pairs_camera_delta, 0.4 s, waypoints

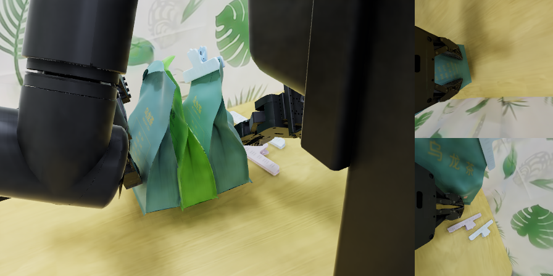R 54 6 1201, -47 28 84, 88 7 47, 0. L -123 51 1119, 19 57 80, -29 -75 60, 61. Camera 743, 0 -83 -56

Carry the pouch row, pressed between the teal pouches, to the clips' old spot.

R: position x=+84 y=+40 z=-65 rotation rx=-0.8 ry=+5.1 rz=+4.7 | L: position x=+101 y=+18 z=-34 rotation rx=+0.8 ry=+9.0 rz=+3.5 grip=-1
